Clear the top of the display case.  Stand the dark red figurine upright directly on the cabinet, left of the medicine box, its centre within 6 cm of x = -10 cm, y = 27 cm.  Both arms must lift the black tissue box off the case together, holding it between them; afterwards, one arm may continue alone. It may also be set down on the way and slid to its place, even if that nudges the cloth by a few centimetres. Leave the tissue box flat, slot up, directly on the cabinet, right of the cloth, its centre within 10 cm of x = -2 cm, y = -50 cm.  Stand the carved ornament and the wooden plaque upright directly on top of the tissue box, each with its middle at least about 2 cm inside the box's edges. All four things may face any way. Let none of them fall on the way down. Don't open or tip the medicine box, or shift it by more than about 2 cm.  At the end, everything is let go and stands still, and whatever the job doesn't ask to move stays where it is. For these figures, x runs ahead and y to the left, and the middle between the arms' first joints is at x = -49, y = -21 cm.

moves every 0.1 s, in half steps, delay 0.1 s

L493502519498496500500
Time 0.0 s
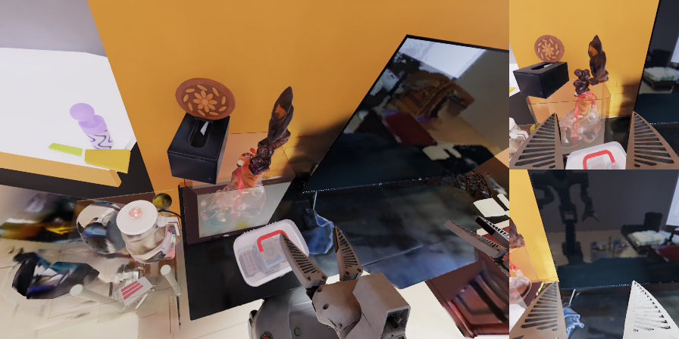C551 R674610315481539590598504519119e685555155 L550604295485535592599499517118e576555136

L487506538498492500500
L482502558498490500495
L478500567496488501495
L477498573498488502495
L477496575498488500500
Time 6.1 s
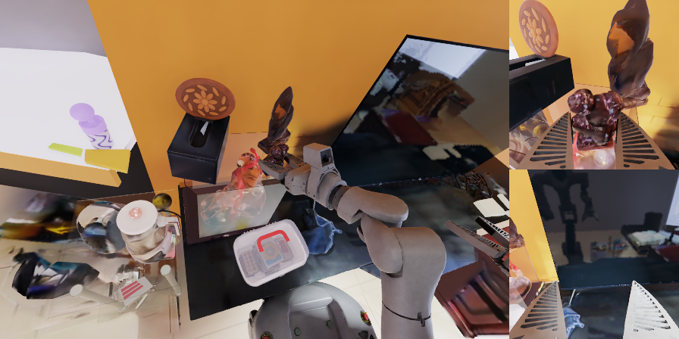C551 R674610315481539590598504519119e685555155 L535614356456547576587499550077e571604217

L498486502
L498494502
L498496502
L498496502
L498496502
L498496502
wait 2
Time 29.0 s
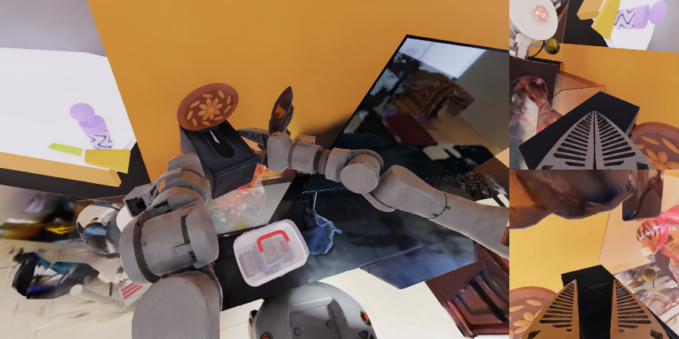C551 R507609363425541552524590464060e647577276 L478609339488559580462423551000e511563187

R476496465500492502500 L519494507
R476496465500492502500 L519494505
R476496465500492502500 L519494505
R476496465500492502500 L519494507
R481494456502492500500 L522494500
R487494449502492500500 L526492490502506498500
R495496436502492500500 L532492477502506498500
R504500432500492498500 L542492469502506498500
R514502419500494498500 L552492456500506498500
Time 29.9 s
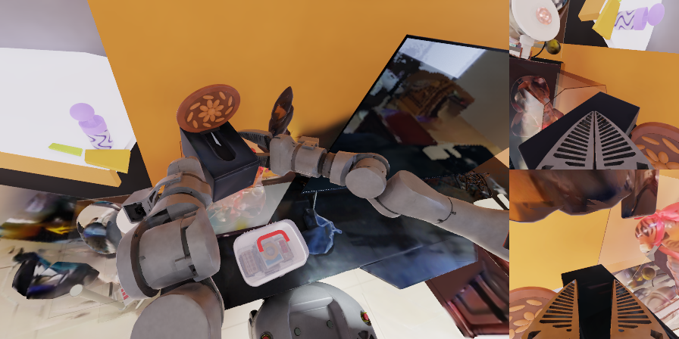C551 R509607359425541552525590465060e650579276 L479608335489559580462423551000e512564183

R520502410 L556492449500508500500
R520504406498496500500 L554494448500506500500
R520506406 L554492446502506500500e525484437
R521504404 L554490444502508498500e527478436
R523506404498496500500e532536465 L555494443500508498500
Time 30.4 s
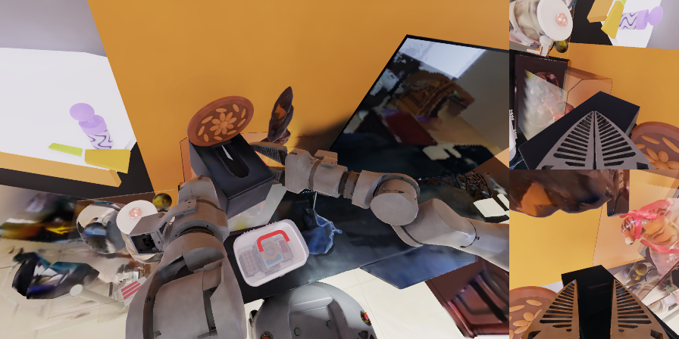C551 R518605344426540554524591465060e660587272 L488605320491559580463423552000e520563169

R525506405e529534460 L556492445500508498500
R527508403 L559490443500506498500
R526508407498496498500 L556490445502506498500
R530510410 L562492450502508498500e541470440
R535512413498498500500 L565494452502508498500e538462444
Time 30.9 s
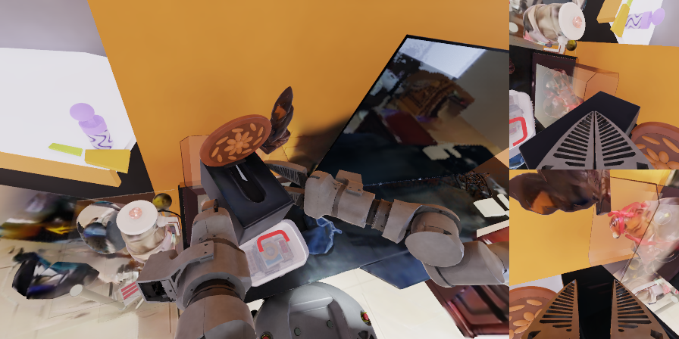C551 R527603330427540555524591465060e667593267 L497604306492559580464423553000e529560156

R537516415 L567496455502508498500
R544522424498498498500 L573502464502508498500
R552526434498500498500 L580504473502510498500
R551528440 L579506477502510500500
R553534450496500499500 L581512492502510500500
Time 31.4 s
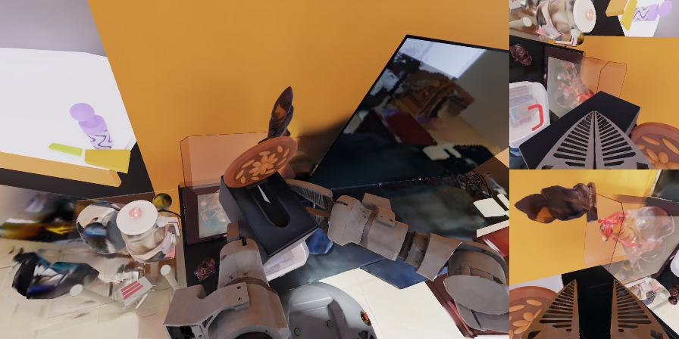C551 R540605318429540558522591465060e678597262 L510605296495559581466423554000e538555145

R557540461 L585518503502512498500e510486488
R556540467498500500500 L582518506502512498500e503488492
R553542473498500498500e560512456 L581522514502512500500
R554544479498500498500e561510452 L581522522502510498500
R550542482498500500500 L579518526502510498500
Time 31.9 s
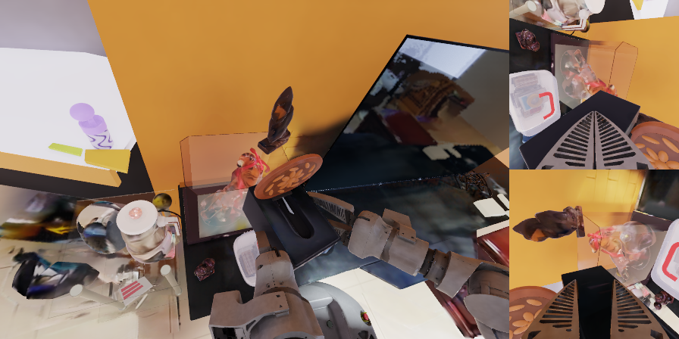C551 R557613317433541562521591463060e692599256 L525613296500559580469423556000e541554143

R549540486498500500500 L578516528504512501500
R551540489498500500500 L580518530504512501500
R551540489498500500500 L580516530504510499500
R549538488498500502500 L578514530504510499500
R549538488e559488455 L578516530504510499500
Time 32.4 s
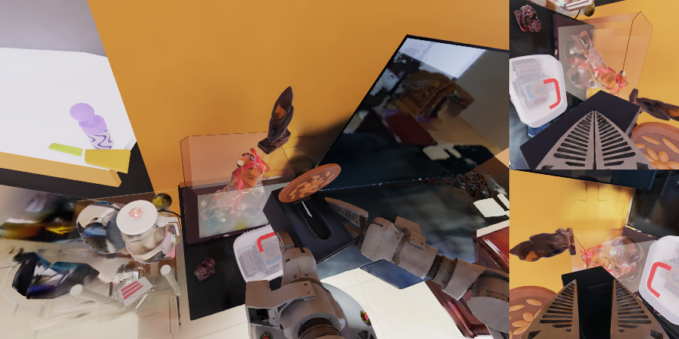C551 R575623320437541566518591462060e708598248 L542623301504560580473424559000e539560148

R547538486498498500500e555488455 L576516529504510499500
R544540479498498500500 L572520527504510499500
R544540481498500502500 L572520529504510499500
R544538483 L572518529504510499500
R542536483498498502500 L572516531504510499500
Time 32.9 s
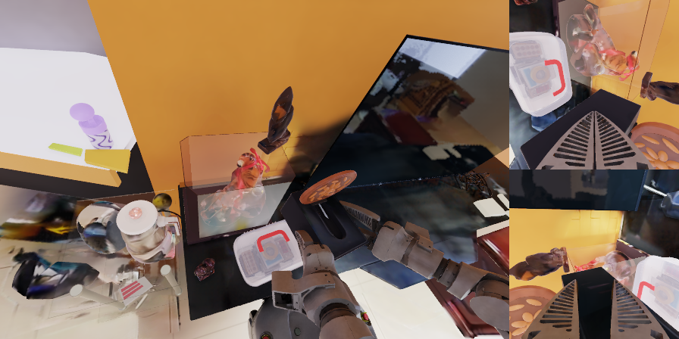C551 R591631324441540570516591461060e720593240 L558632306510560580476424560000e537568154

R543536485498498502500 L574518531504510499500
R539536484498498502500 L572516529504510499500e515544531
R540534483498498502500e532480465 L572516529504510499500e519544530
R541536485498500502500e530480465 L574518529504510499500
R542540483495500503500 L574520527504510499500
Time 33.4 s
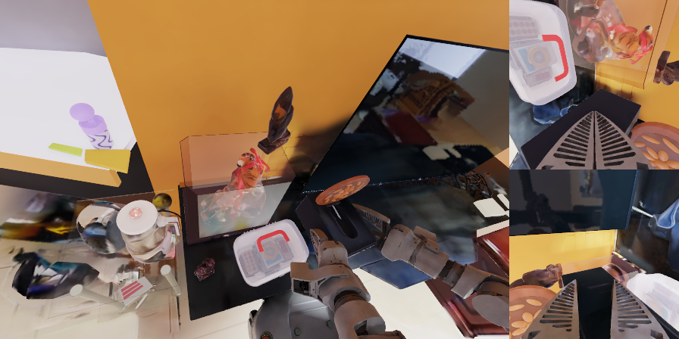C551 R606639328444540573514591461060e729588235 L572639311514560579479424561000e539577161

R537538484495498503500 L572520529504508499500
R539534486498498502500 L574518529504508499500
R537532486497498504500 L572518529504508499500
R535534486497500504500 L572518529504508499500
R537534486e517484474 L572518529503508496500
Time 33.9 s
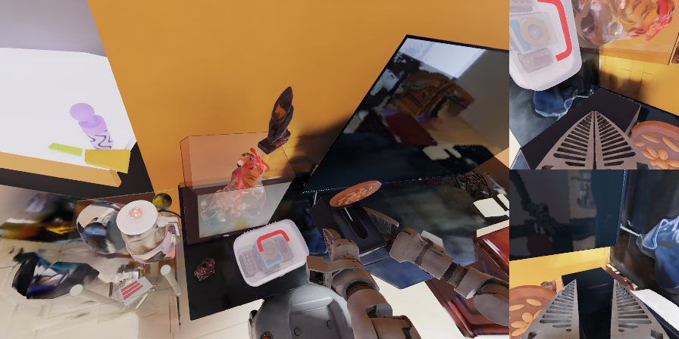C551 R624649331449541576512591460060e737582231 L589649317518560578484424562000e544587171

R535532486497498504500e516484476 L572516529503508496500
R536536482497500506500 L574520527504510499500
R535536486497500506500 L574520527504510499500
R534532490499500504500 L574518529504508499500e537530533
R536532490499500504500 L578516530505508497500e541528533
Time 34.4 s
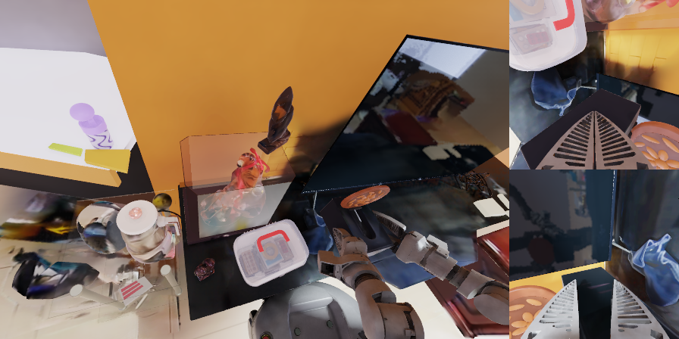C551 R639657334453540579510591459060e740578228 L603658322522560577487424563000e549594179

R538534492497500504500 L582516529503510496500
R538532492497500504500 L580516528505510497500
R538532492497500504500 L580514528505510497500
R538534492497500504500 L583516527505510497500
R536532494499500506500e499500484 L582514529504510499500
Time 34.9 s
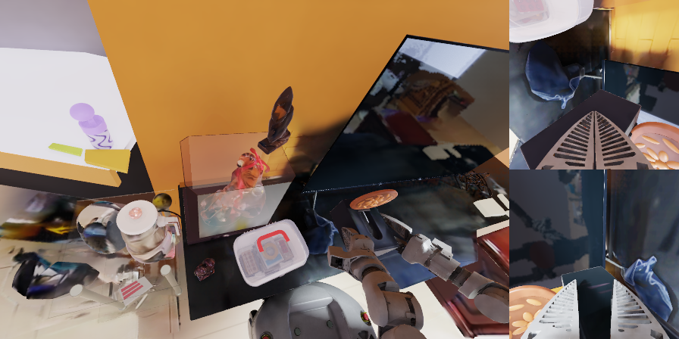C551 R655666337457541581508591459060e742576228 L618667327526560576489424564000e557599188

R536532494499502506500e497504481 L582512529504512499500
R536536490 L583516527505512497500
R534534494497500504500 L583514527505510497500e542512538
R535532496497502504500 L585512527505510497500e546512538
R537534498499502504500 L589512528505510497500
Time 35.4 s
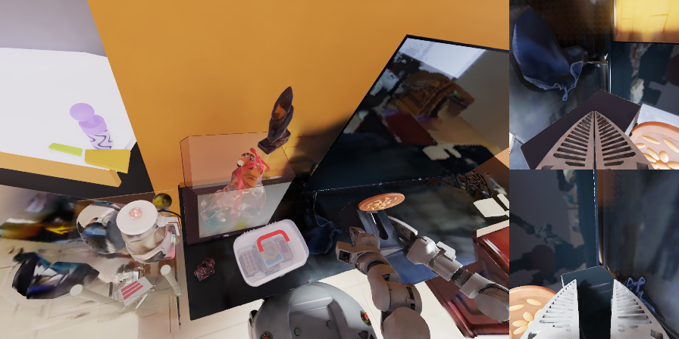C551 R668674340461540583506591458060e742576226 L631675332530560574493424565000e564602197

R535534500499502504500 L587512527505510497500
R529540499 L582516529505510497500
R527546499499500506500e474530487 L578522528505510497500
R523550496497502506500e468534486 L577524524505510497500
R514558488497502506500 L570532520505510497500
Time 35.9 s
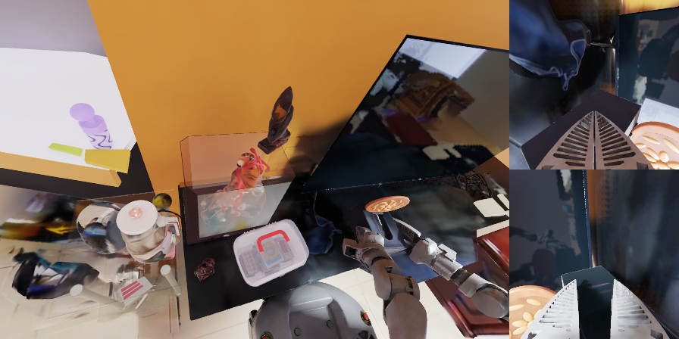C551 R684685344465540585503591458060e737581226 L647686337534560572497424565000e572604210

R506564487499500504500 L562540517503510496500
R498562489 L554538517503508494500
R484540487497498504500 L542516513503506496500
R478532486 L535508510505506497500
R476536484 L533514508505506497500
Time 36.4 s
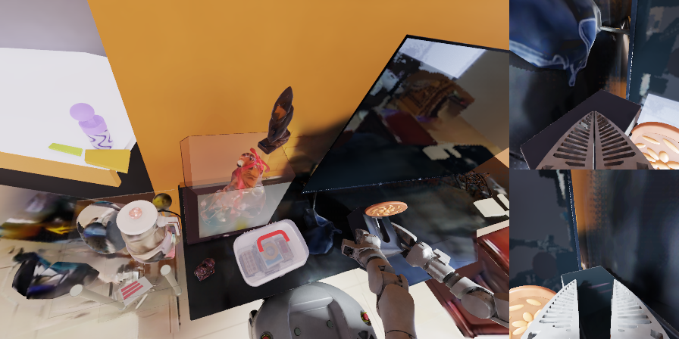C551 R691696344468540586502591458060e729589226 L653697340536560571499424565000e575603220

R474538483497496504500 L532516505503506496500
R472530485 L531508507503504496500
R470524485499496504500 L530502505503504494500
R470520485499494504500 L530498505503504494500
R468514484499494504500 L528494505503504496500
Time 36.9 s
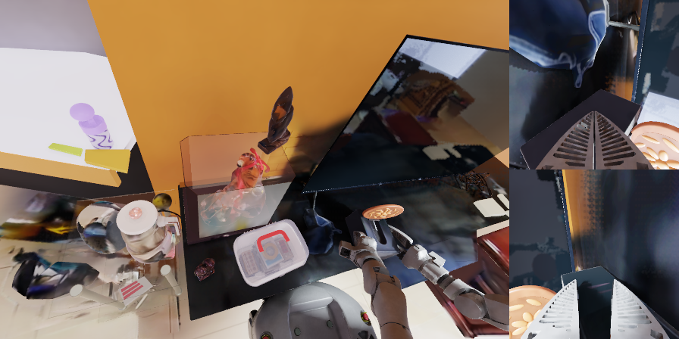C551 R692703344470540586501591458060e722593228 L655704340537560571500423564000e577602227

R470510485499494504500 L523490506
R473510483499494504500 L522492504
R474512483498494502500 L520494503
R476512486 L517494505
R480512486 L515494505
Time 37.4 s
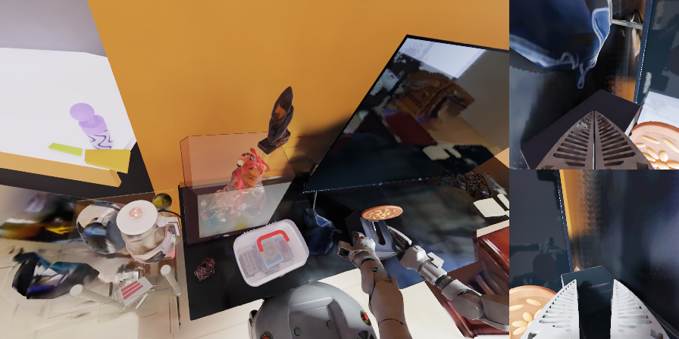C551 R693705344470540586501591458060e720595229 L655706340538560571501423564000e578601229

R478510486 L515490505
R478506486e491506494 L515488507
R478504486 L515486507
R478506484 L515484507
R478506486 L515486505
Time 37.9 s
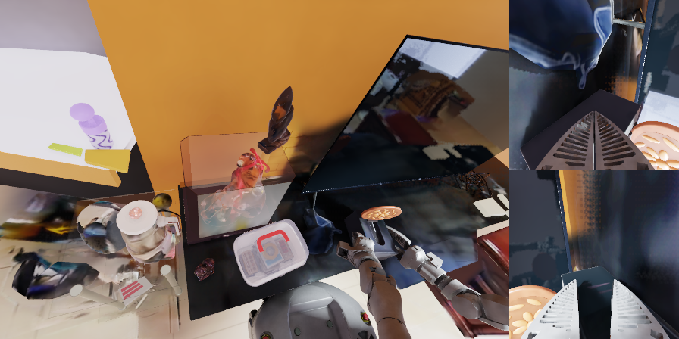C551 R693706344470541586502591458060e718596230 L655706340538560571501423564000e578601230

R478504486 L515484505
R478502488 L515484505
R478502488 L515484505
R478504486 L517486505
R480504486 L517486505
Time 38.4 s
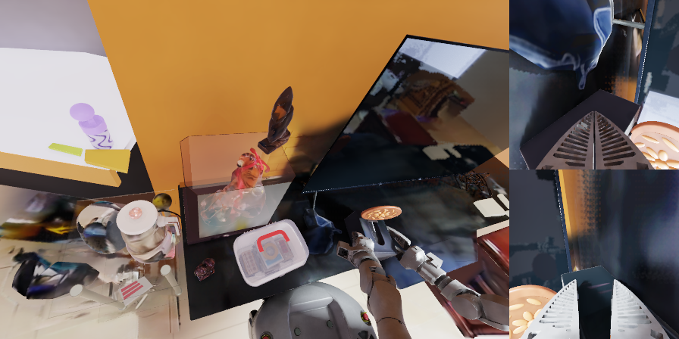C551 R693706344469541586501591458060e718596230 L655706340538560571501423564000e578601230

R480504488 L517486505
R480508488 L517488505
R480512488 L517492505
R480512488 L517492505
R478508488 L516492503
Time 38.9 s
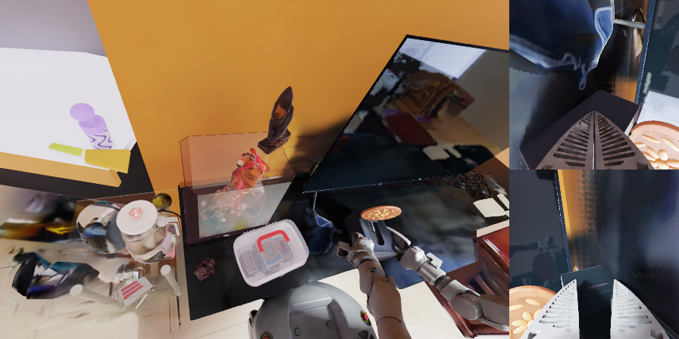C551 R693706344469540586501591458060e717596230 L655707341538559571500423564000e578601231

R478508486 L516492501
R478506486 L516492501
R478506486 L516492501
R478506486 L516490501
R478506484 L516490501
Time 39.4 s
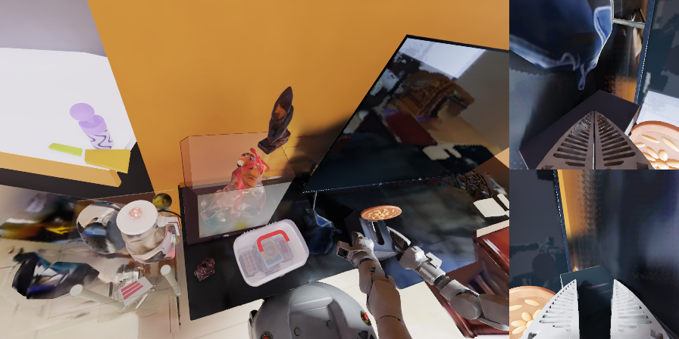C551 R693707345470540586501591458060e717597231 L655707341538559571500423564000e578601231

R478506486 L514492500
R478506486 L514490500
R493504491498494502500 L494488497500494498500
R511500498498490500500 L473486493500486500500
R522486488500490500500 L465470478502488502500
R532472479500492498500 L466458462
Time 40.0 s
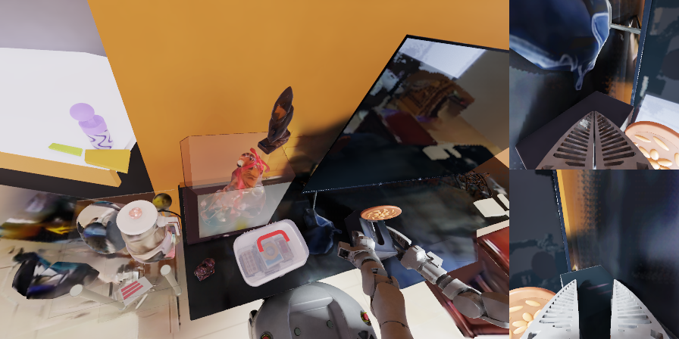C551 R694706345466540585502591458060e718595231 L653704341535558573497423563000e578602226

R525476472498494498500 L475458459
R534458457 L459442467503504507514
R535438437 L440420473508510514507
R538438421 L420416492515518521506
R536444423e568422449 L416424506518522525500
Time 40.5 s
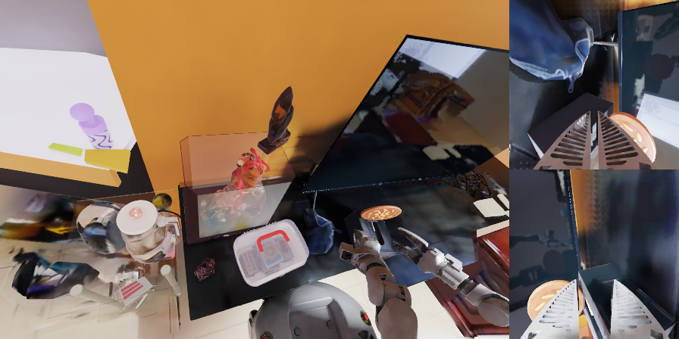C551 R700693337464539584503591459060e733585224 L643687334535558574504420560007e567604208

R526462444e541446462 L420436517516520525508
R514488452 L434446515513516520508
R512490468 L440450516513516519505e449486489
R511490484 L459466513510510514500e471490493
R508498491 L464468508508510514507
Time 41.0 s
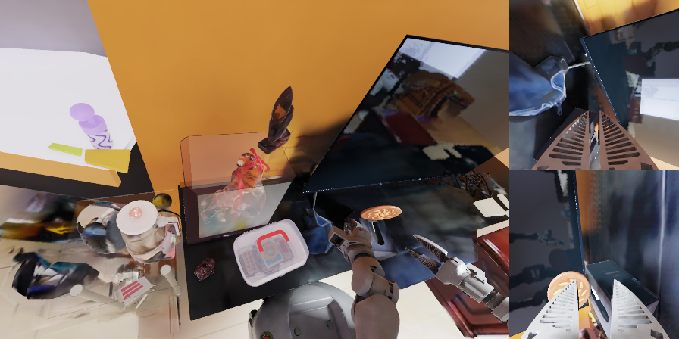C551 R704685327464541584504590458060e743573217 L627672338536555575526417548014e550600204

R505500497 L456458511511514516507
R504500499 L440448518515514519505
R504500499 L459466511510510514500
R504500499 L461466514510510514507
L453456516511512516507
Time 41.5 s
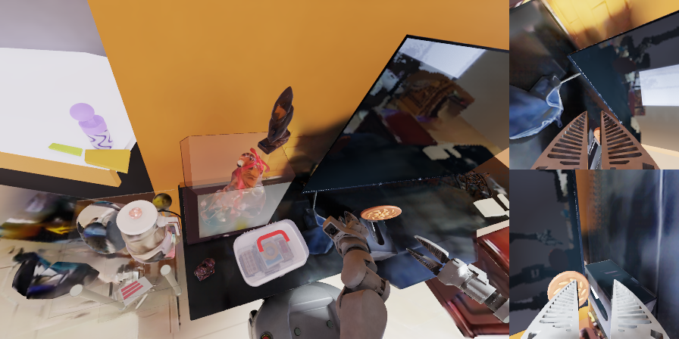C551 R704685326464541584504590457060e743573217 L617663340538553576541417537022e539596204

L442448520513514519505
L461466512508510512500
L461464512510508512507e472482499
L455454514511512516507e466476498
L447450515513514519505
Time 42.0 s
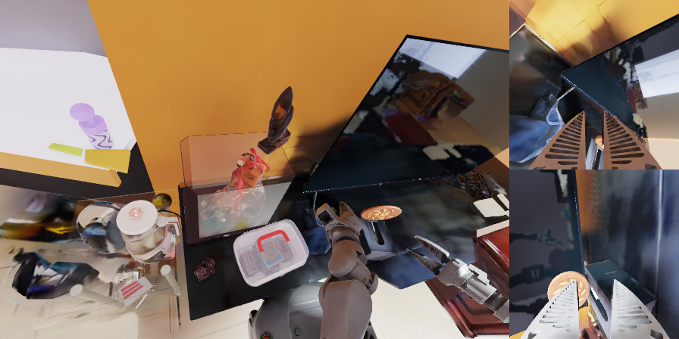C551 R705685326464541584504590457060e743573217 L605652344539551577555420525030e529590205

L466468510510510514500
L464466510510510512507
L453454514511512516507
L444446519513512519505
L468464511510510512500
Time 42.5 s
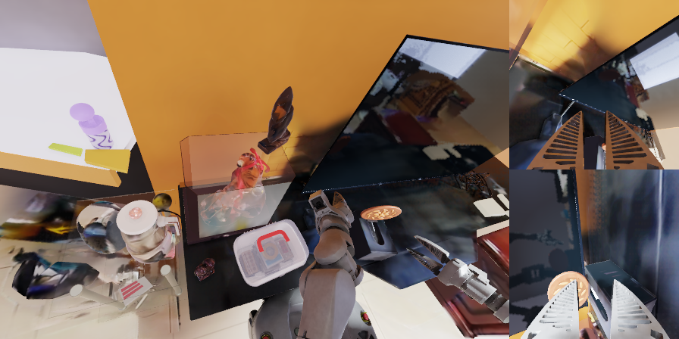C551 R705685326464541584504590457060e743573217 L594642347540549577567427512036e520582206

L466466510510510512508
L455456514511512516507
L444446519513512519500
L466464510510510512500
L466466508510510512508
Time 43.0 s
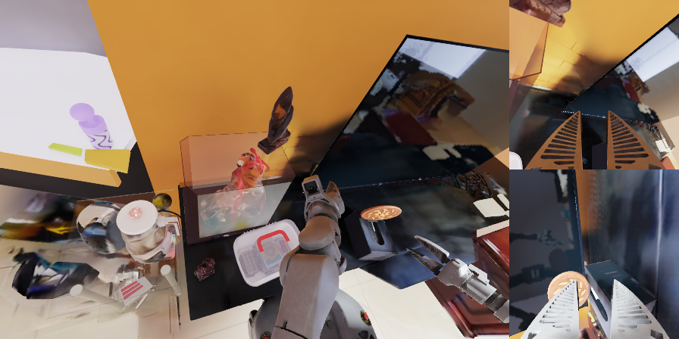C551 R705685326464541584504590457060e743573217 L585633349541547578575434500042e513573207

L453458512511512516508
L442450518513512520505
L461468512510508514500e486474500
Re495504491 L461468512510508514507e488476498
Re495504491 L454462510511510516507
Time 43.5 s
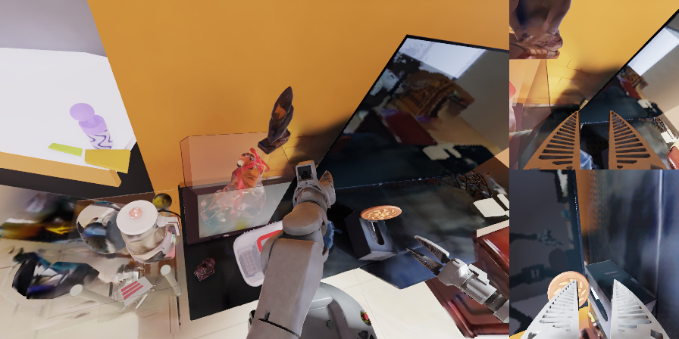C551 R705684327464540584504591458060e743573217 L575622352544545578582444487051e507563208

R496506489 L443454514513512519505
R497502495 L462474510508508514500
R499502496 L461472512509508516507
R497502495 L453458514513510519507
L442450518515512519505
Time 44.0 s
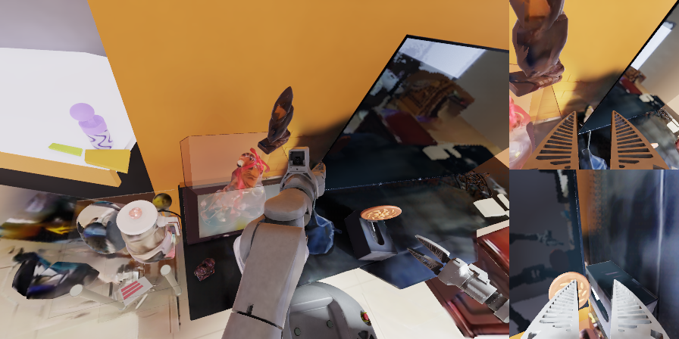C551 R705684326464541584504590458060e743573216 L565613355545543578586455476058e504556208

L461470512510508514500
R501498504 L458468517510506514507
R501498504 L450458522513510517506
R501498504 L445454525515510517500e497492506
L446458529513508517506e499502508
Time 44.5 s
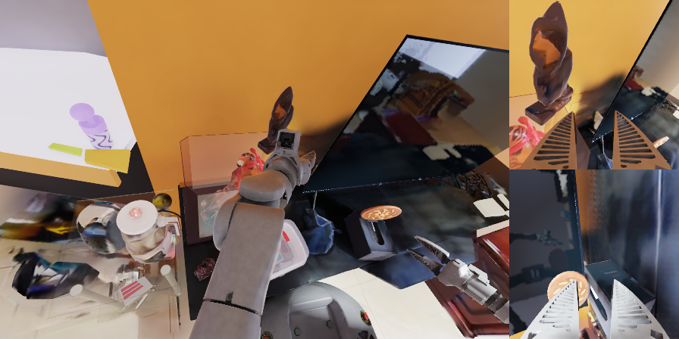C551 R705685326464541584504590457060e743573216 L554604359546541578588470464064e501548210

L450462530513510517506
L445460535515510517507
L445458537515508517505
L463468528510506512500
L469474525508504510505e503514517
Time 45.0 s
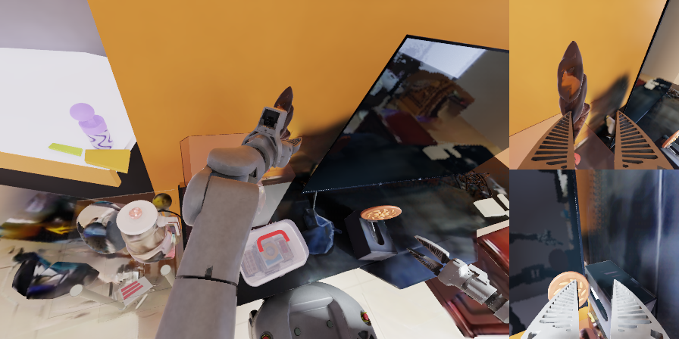C551 R705685326464541584504590457060e743573216 L542597365547540579588486455072e501546214

L469478525510506510505e503518517
L474480524509504508500
L478480523507504507500
L487484514505502505500
L488486512506502503500
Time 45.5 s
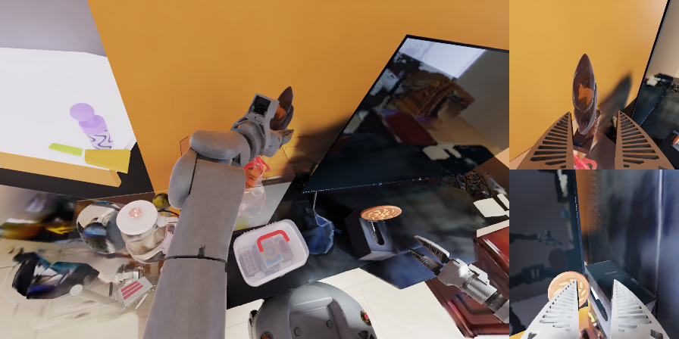C551 R705685326464541584504590457060e743573216 L536594370548539579587494451075e501547218

L488492512505502505500
L488492512505502505500
L492490511
L492492509504502503500
L492494509
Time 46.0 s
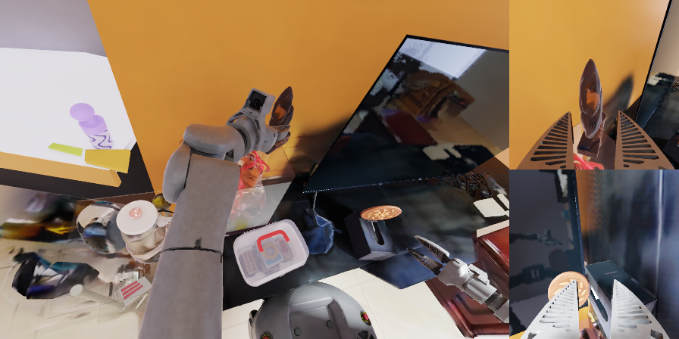C551 R705684326464541584504590457060e743573216 L533592372548538579586497449075e501547220

L490494508503502505500e503512509
L493494507
L497496506
hold
hold
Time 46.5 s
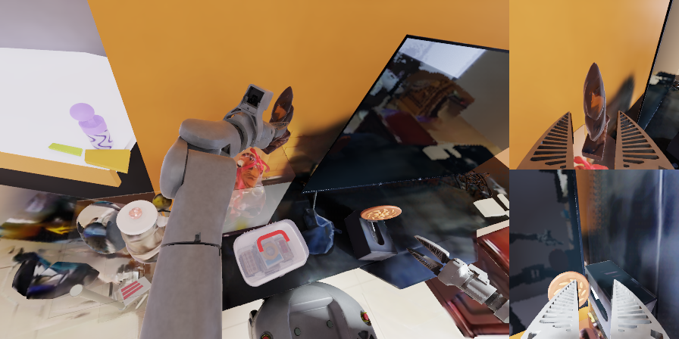C551 R705684326464541584504590457060e743573216 L532591374548537580586499449075e502549221

hold
hold
hold
hold
hold
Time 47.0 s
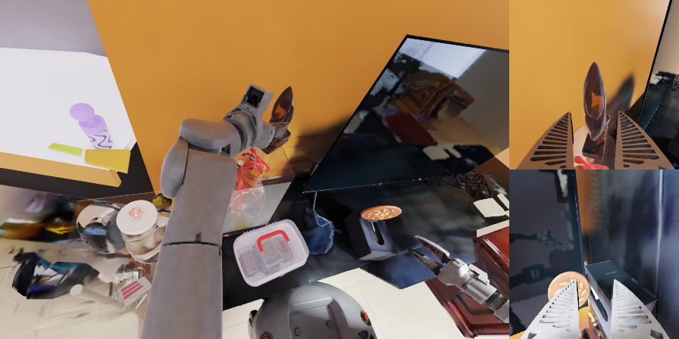C551 R705684326464541584504590457060e743573216 L532591374548537579586500448075e502549223

L510506514
L518512527
L521510540
L522508547
L524506549
L524506551
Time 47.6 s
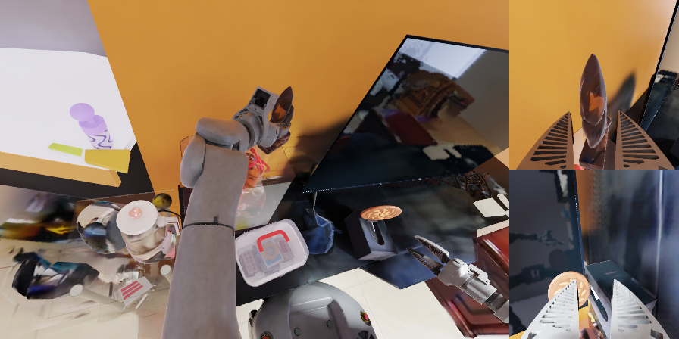C551 R705684326464541584504590457060e743573216 L537596381548538579585499448075e504553229

L521504544
L518500538
L508498522
L502494511502500500493
L499496504502500500493
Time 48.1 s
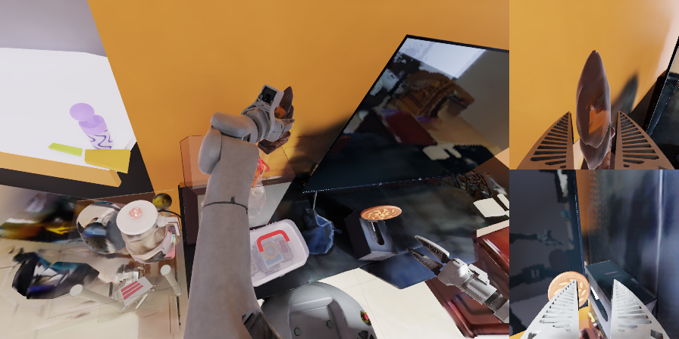C551 R705684326464541584504590457060e743573216 L541599389548538579586499448074e506555236

L500496502502500500486
L500496502502500500486
L500498500500500500486
L500500500500500500486
L500500500500500500486
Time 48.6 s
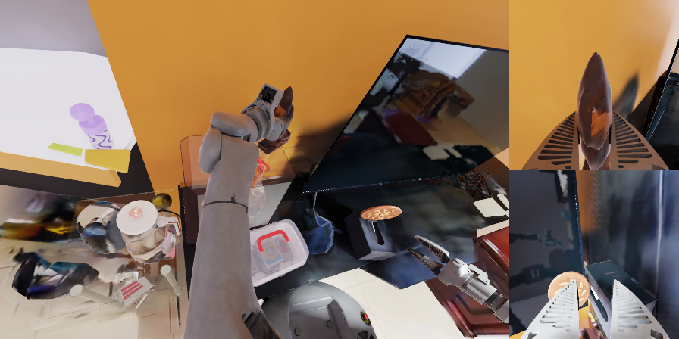C551 R705684326464541584504590457060e743573216 L541598389548537579586500448054e506555237

L500500500500500500493
L500500500500500500493
L497484495500500500493
L494470489
L492458488
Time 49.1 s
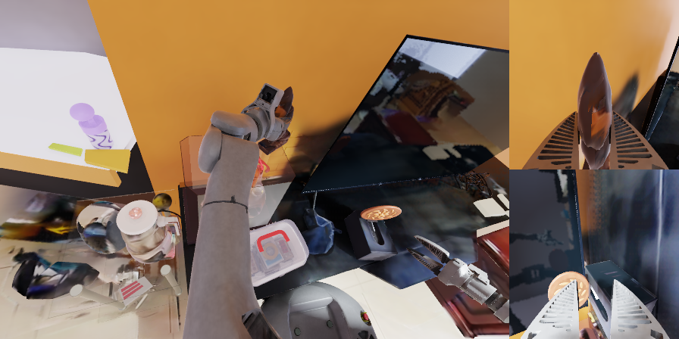C551 R705684326464541584504590457060e743573216 L540597389548538579586500448053e506555236

L494456489
L497470493
L500484500
L502488502
L502488502
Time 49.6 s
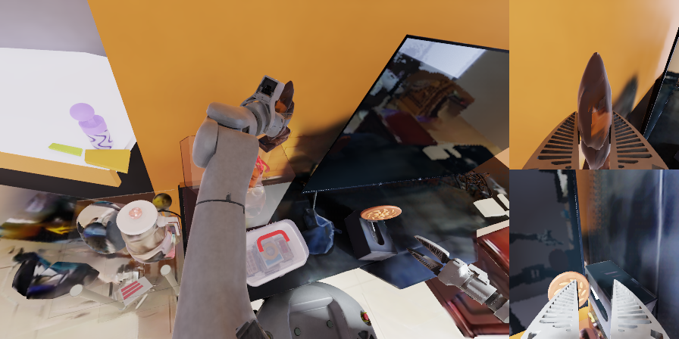C551 R705684326464541584504590457060e743573216 L539593387548538579586500448053e505552234

L504488503
L504488503
L502488502
L502492502
L500494500
L500496500
hold
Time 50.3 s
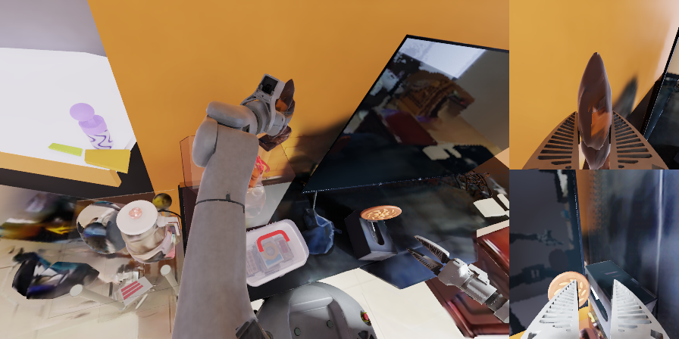C551 R705684326464541584504590458060e743573216 L539591387548538579586500448053e505552233

hold
hold
L516500489
L531500475
L548508460
L555516453
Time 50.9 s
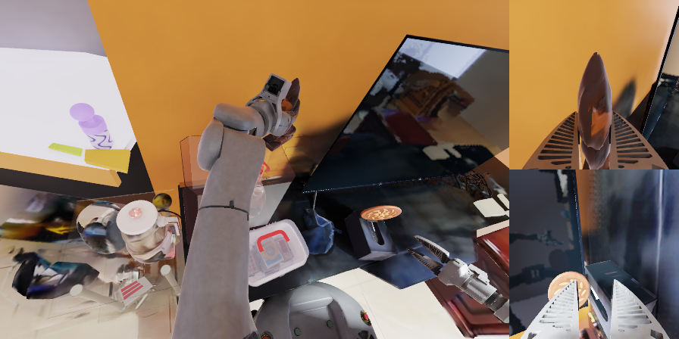C551 R705684326464541584504590458060e743573216 L543589384548536580586501449053e504553230

L560516449
L558518449
L558516449
L560518449
L560516449
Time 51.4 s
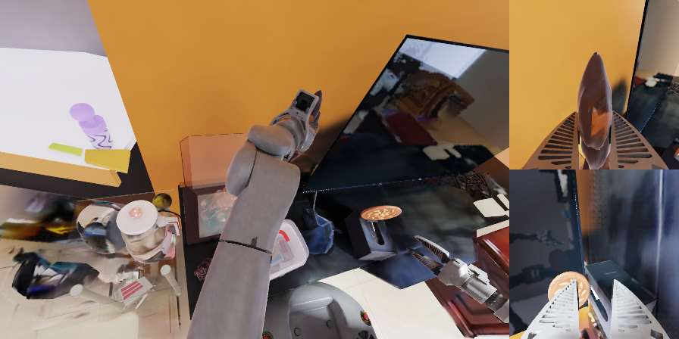C551 R705684326464541584504590458060e743573216 L559589372548536580586501449053e503555220

L560516449498504500490
L559514451
L557512451e507522473
L559510451e509524473
L561516452
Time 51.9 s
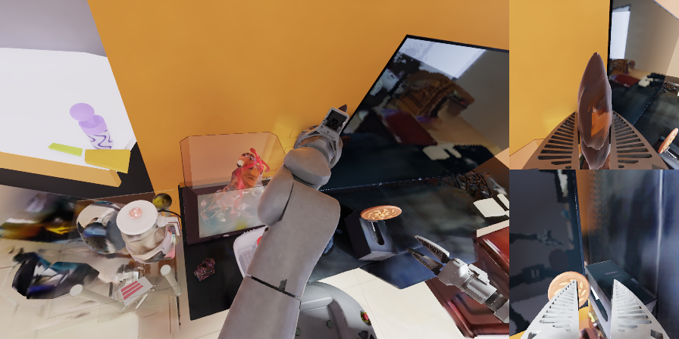C551 R705684326464541584504590458060e743573216 L571589362549536579585501447053e504557213

L561514454
L561512454
L560514456
L560514458
L562518458
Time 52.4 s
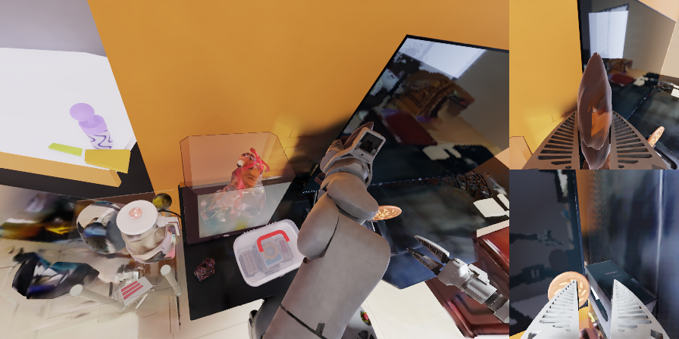C551 R705684326464541584504590458060e743573216 L586591352549536579585500447053e506561208

L564520458498502500490
L564520460
L561520466
L560520468500502502490
L560520470
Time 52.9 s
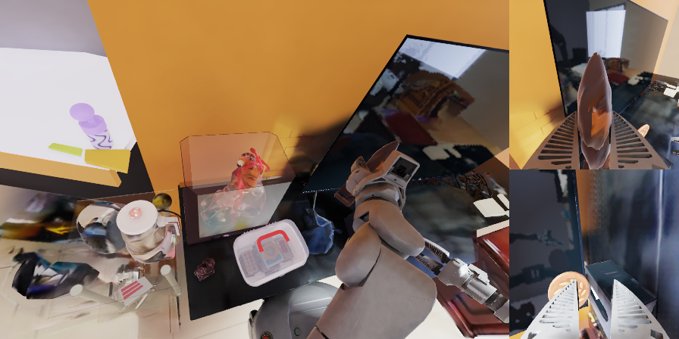C551 R705684326464541584504590458060e743573216 L604596341550537578584499446053e509568208

L559520476e525542508
L557522477e529544509
L558522480
L558524482
L557526486
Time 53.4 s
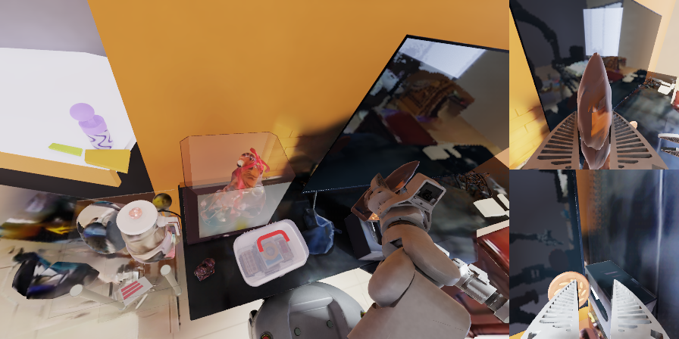C551 R705684326464541584504590458060e743573216 L618602335550538578584499446053e515576210

L557528490
L556530493502502500490
L553530497
L551532499
L553534501
